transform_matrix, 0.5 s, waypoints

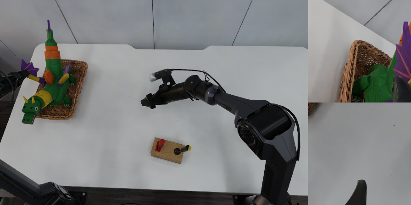R 378 33 115, 18 67 -72, 60 -66 -46, 75. L 459 528 176, 86 -32 -40, 1 -77 64, 17. Camera -3 -1 855, 44 3 -90, 1 -100 -3
right matrix: 0.780 0.598 0.185 0.378 0.346 -0.658 0.669 0.033 0.522 -0.458 -0.720 0.115; gripper: 0.075
left matrix: 0.513 0.006 0.859 0.459 0.550 -0.770 -0.323 0.528 0.659 0.638 -0.398 0.176; gripper: 0.017

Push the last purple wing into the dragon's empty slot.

left matrix: 0.512 0.005 0.859 0.458 0.548 -0.772 -0.323 0.520 0.661 0.636 -0.398 0.166; gripper: 0.000
